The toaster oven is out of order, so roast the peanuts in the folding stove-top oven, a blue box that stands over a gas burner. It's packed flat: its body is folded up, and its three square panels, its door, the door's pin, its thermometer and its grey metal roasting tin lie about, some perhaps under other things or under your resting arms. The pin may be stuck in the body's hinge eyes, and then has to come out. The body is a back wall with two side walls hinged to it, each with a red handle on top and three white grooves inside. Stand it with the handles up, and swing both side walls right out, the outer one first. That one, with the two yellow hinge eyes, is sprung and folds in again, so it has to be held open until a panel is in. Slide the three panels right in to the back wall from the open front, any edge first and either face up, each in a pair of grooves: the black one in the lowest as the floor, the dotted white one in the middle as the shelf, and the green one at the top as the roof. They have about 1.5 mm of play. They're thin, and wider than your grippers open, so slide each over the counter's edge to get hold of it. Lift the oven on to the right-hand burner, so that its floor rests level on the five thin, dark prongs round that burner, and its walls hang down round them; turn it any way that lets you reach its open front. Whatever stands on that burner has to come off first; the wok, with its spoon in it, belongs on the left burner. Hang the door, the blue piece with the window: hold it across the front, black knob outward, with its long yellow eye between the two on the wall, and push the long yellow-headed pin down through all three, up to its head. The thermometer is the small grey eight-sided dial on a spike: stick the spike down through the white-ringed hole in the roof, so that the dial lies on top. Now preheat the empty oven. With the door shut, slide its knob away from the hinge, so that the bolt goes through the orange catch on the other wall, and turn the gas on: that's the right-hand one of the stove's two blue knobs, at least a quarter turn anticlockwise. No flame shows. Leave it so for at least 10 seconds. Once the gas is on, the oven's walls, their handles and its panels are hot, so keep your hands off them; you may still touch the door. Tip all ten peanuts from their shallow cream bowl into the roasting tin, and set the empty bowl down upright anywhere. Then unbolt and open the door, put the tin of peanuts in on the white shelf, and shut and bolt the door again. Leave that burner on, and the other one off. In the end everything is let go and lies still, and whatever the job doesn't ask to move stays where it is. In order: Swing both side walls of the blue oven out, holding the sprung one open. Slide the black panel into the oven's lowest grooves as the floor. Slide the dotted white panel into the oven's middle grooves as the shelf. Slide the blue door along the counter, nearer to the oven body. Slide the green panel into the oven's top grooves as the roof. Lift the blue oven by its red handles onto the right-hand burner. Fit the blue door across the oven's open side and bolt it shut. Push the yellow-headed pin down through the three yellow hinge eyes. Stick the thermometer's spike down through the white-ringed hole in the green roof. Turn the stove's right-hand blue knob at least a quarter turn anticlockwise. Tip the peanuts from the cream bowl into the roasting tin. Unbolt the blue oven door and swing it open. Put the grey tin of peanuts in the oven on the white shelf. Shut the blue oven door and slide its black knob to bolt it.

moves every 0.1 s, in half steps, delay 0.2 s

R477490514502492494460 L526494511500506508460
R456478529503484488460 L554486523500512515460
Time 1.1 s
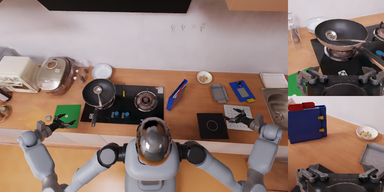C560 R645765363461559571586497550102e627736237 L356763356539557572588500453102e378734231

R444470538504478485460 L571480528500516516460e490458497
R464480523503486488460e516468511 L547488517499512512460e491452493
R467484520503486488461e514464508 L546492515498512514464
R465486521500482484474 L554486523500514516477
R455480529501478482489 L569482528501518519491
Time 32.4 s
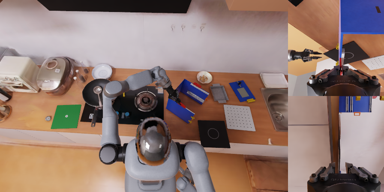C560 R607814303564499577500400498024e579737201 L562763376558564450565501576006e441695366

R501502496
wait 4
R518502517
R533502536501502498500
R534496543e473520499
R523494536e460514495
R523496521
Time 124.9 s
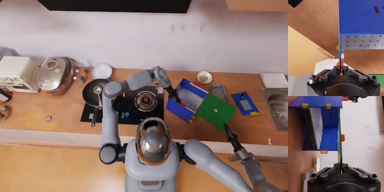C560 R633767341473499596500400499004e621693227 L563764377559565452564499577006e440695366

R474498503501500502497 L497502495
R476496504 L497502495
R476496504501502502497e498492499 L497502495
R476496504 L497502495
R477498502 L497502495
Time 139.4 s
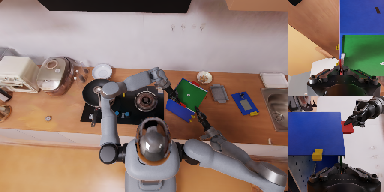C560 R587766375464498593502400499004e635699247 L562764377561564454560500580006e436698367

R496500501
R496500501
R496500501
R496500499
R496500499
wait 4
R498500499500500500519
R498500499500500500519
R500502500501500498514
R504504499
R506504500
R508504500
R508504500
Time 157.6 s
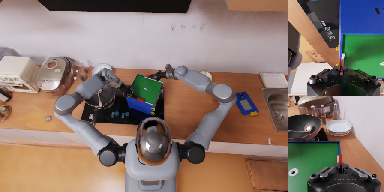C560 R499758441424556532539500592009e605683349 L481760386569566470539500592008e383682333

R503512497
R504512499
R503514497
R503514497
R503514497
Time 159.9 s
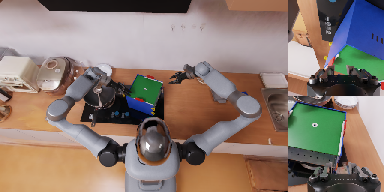C560 R541749422442577527525485596040e622672322 L467751395578560483503523597030e377681323

R543498479501496488500 L492496508492488498500e498492491
R543498479501496488500 L492496508492486498500
R560500471500494484500e517504469 L489494509487482496500
R568498471501494482500e520508464 L487496511487480496500
R543498481501498488500 L492498508492486498500
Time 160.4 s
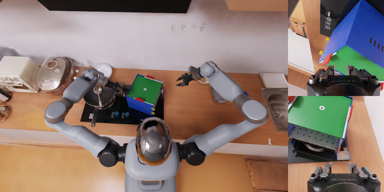C560 R558748415454585526516479597040e625670314 L463751398582556490487535593030e375682320

R542500483503498488500 L492496506491488495500
R560506477502494484500 L489494509487484494500
R569504476500494484500 L484496512487480494500
R546502484501496488500 L490496507492486498500
R547506488501496488500 L493496504491488495500
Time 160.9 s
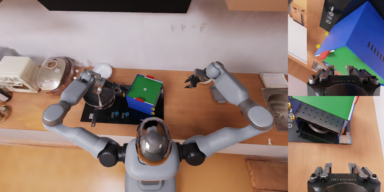C560 R572748410465590526508476597040e629670307 L460750401585552498475545586030e372684317

R563510484500494484500 L492494508490484493500
R572510487503496482500 L487498511487480494500
R548506493503498488500 L492496506491488495500
R546510492501496488500 L495496505491488493500
R563514491500494484500 L490496507488482492500
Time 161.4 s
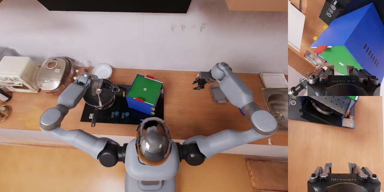C560 R586749407476593527501472596040e630670302 L458749403587549505466553578030e370686312

R573516491500494484500 L488498507488482492500e493498481
R549510497501498488500 L495494505493488494500e500488492
R548512499501498488500 L492498506491488493500
R564518501502494484500 L492496508490484491500
R572522502503496482500 L487498509488482490500
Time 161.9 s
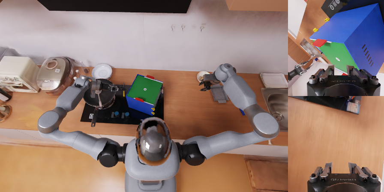C560 R600752406488595528492471595040e631671300 L456748405589544513460562567030e368686308

R548514501501498488500 L495496503491488493500e500492492
R545514502501496490500 L495498505491488493500e502486492
R565520506502494484500 L492498508490486491500
R574526504501496482500 L488500507489482489500
R548518501501498488500 L493498504491488493500
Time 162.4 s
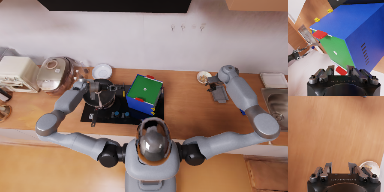C560 R616756407500596530483471594040e632672298 L453748407590538522456571555030e367687305

R547516503501498488500 L496496501492490492500e502488492
R561520505502494484500 L493492509491484489500e501486490
R571526505501494482500 L488502507489482489500
R548520501499498489500 L495498503494490492500
R548520501501498490500 L495500503492490492500e500492492
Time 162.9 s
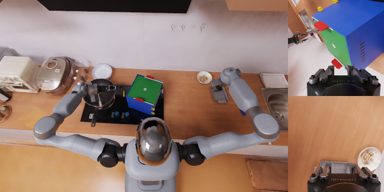C560 R631760409512594532474472592040e632673298 L450747409589532532456580542030e365687301

R565520506503494482500 L493494509491486487500e501490490
R572528502501494482500 L490500507489484489500
R546520500501498490500 L493498502492488492500
R548520499501498490500 L496496501494490490500
R563520505502494484500 L492496506491486487500e501490490
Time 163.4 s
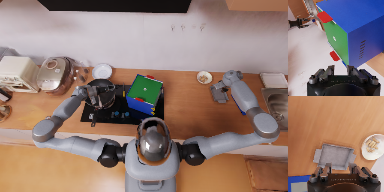C560 R645764410522591534467474591040e633674298 L448747411587527540459586530030e364688297

R572528502501496482500 L490500507489482487500e503484490
R548522499499498487500e508520500 L495500503494490492500
R548522499499498487500e510522501 L498500501494490490500
R559522506502494484500 L492496508492486485500
R570528503502494484500 L493498504490484485500e501494490
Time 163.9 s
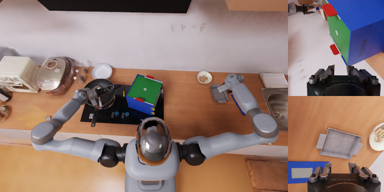C560 R659768412534586537459477589040e634677299 L446746413584521549465592520030e364688294

R549522497501498490500 L495498503494490490500e505484497
R547526496499498487500 L498500501494492490500
R559528504500494484500 L490498507492486485500
R569538499501494482500 L490500506490484485500
R549526497501498488500 L495500503493490490500
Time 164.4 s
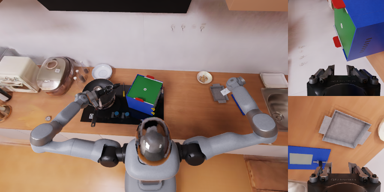C560 R672772414542581541453481586040e635680299 L444746414581516557474596510030e363688292

R543534493499498489500 L498500501493490490500
R556536501500494484500 L492498506492486485500
R564546495501496482500 L495500503490486485500
R544534492501498488500 L495500503494490490500
R540540492499496487500 L498500501494492490500
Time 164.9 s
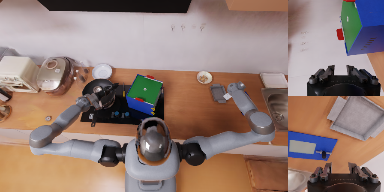C560 R688781415552572546445487583040e636683303 L442746416574510566488599498030e363688290

R550546499500494484500 L493498504492488483500
R556558493499494481500 L493500504490486483500
R539538494499498487500e504526514 L495500503493490490500
R533540493499496487500e504528516 L498500501493492490500
R540548499504494485500 L495498503490488485500
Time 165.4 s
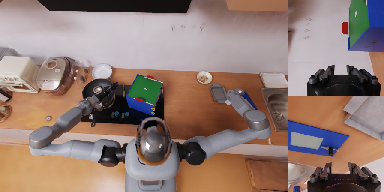C560 R698791414559565548441494580040e636689308 L441746416569507572499600491030e363688289

R547566488501494482500 L495502503488486484500
R534544491499496487500 L498500501493492490500
R514518494 L496500501490490485500
L491502504484482477500
L496506499480482476500
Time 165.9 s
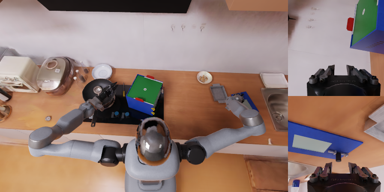C560 R706800414563557552437498578040e636695313 L439746418561505579515597483030e363687288

L498504499478482475500
L498504499475482477500
L501504496475484477500
L504504495477484477500
L504506495475484478500
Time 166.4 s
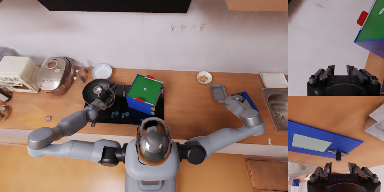C560 R706800414563557552437498578040e636695313 L437747418548510587541585468030e364684287

L504506495475484478500
L504500495476484481500
L506502493474484480500
L508498494474484480500
L510500494474484480500
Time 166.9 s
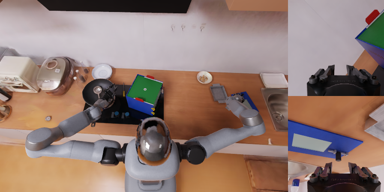C560 R706800414563557552437498578040e636695313 L437750417536524590563565458030e366680285

L510500494476482481500
L508500494476482483500
L510500493476482483500
L510500494476480483500
L510504493476478483500
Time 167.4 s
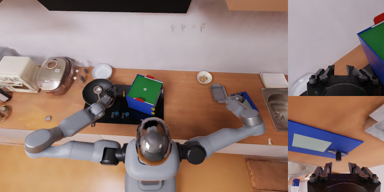C560 R706800414563557552437498578040e636695313 L438752415525541588580541457030e366680285

L508502492478478483500
L510502493478478483500e500506523
L510504494478478483500e508488529
L507502496478476483500
L504502495479474486500
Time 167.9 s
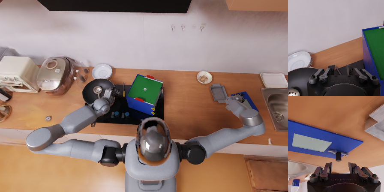C560 R706800414563557552437498578040e636695313 L440754413516556581593520468030e366681289

L505502495479474486500
L505504495479474486500
L505502497481474486500
L505504497481472486500
L504504499480472488500
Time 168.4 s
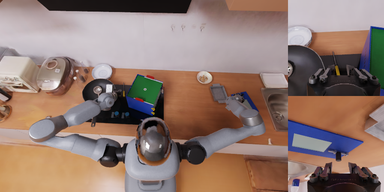C560 R706800414563557552437498578040e636695313 L442757410507571570599500489030e371672298

L501504502490484493500
L498504506e492518512
L498512501e487526511
L500512500498498499500
L500510500
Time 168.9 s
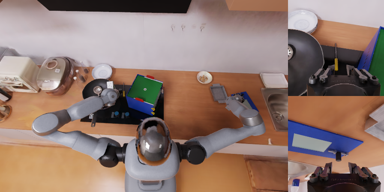C560 R706800414563557552437498578040e636695313 L442759409503578563600493505030e375668304

L500510500
L499506502e490520506
Le491520504
hold
hold
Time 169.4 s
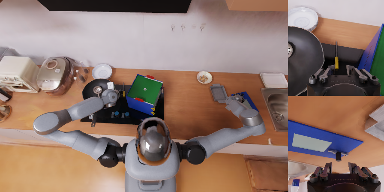C560 R706800414563557552437498578040e636695313 L442762409502578562600492506030e374671306

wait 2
R505506505 L503520519
R512510510 L503544540500496500500
R512510508 L502544538
R512508508 L503542540
R514510510 L504546547499498502500e517520557
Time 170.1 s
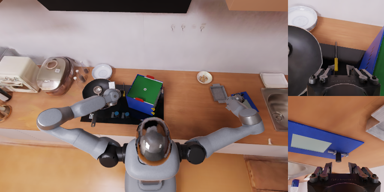C560 R708802415563557552437499578040e636697315 L443768414501578562599493507030e377671313

R512508510 L501542540e513526551
R514510510 L503542540500496500500
R516514511498502499500 L506548545
R512508508 L502536530
R511508511 L502534532
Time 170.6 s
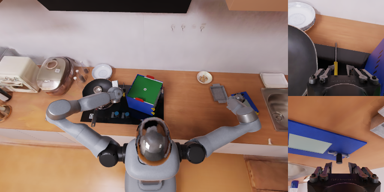C560 R711804417563557552437499578040e635699319 L444779424500579562599493509030e381675324

R515514513 L507546541e513534541
R512508508 L501534525e505532528
R509504505 L499534512
R507506506 L503542513
R506508508 L499556502
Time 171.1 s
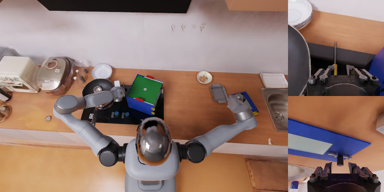C560 R715807419564557551438500578040e633703323 L445789432500578562599493509030e385681334

R509506507 L495552496
R509506507 L492550492
R509506507 L489548489e494528507
R506506508 L489544489e491528504
R506506508 L491540489
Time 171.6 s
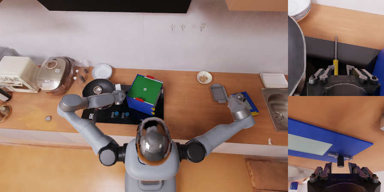C560 R717809421564557551438500578040e632705326 L444802431500578562599494509030e386686338

R507508506 L496530493
R509508507 L496526493
R509506507 L495524495
R508506508 L497524495
R503504505 L499516498
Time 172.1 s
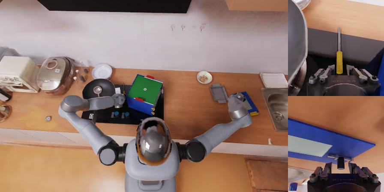C560 R719810423564557551438500578040e631708328 L443810429500579562599493509030e385691339

L498506499
R500500500502500501461 L499500502500500500470
R500500500502500501461 L500500500500500500470
R499502498500500500473 L500500500500500500482
R499502498500500500483 L500500500500500500486
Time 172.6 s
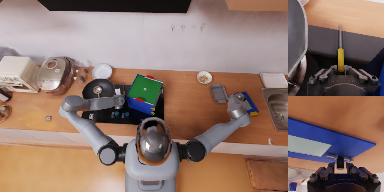C560 R719811424564557552437499578018e630709329 L442812428500579562599493509015e385692340

R499502498500500500483 L500500500500500500486
R499502498499500502483 L500500500500500500486
hold
hold
R501472498 L501484502
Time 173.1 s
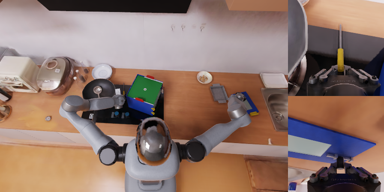C560 R719811424564557552437499578018e631708328 L442812428500579562599493509015e385691339

R501442498 L502466507
R501422502 L507456510
R499424504 L511456511
R498454501 L511458511
R499484502 L511458511
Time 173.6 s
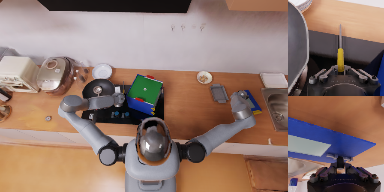C560 R719798423564557552437500578018e632702324 L443805430499579562599494509015e385688338

L512454510
L512452510
L507448504
L502448499
L502446486e476496468
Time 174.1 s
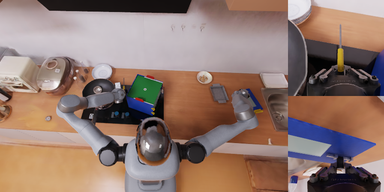C560 R719796423563557552437499578018e633699322 L445795432499579562599494509015e385684336

L500452477e472500465
L502460478
L502468480
L501474482
L502480484
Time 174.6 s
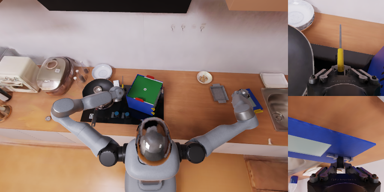C560 R719796423563557552437499578018e633699322 L444783428499579562599494509015e380682328

L501484488
L501486490
L500488492
L500490492e488512490
L500490492e486514490
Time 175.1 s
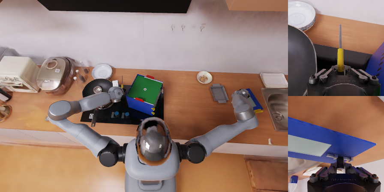C560 R719796423564557552437499578018e633699322 L444779425499579562599493509015e378681325

L502490492
L504492495
L502494499
hold
hold
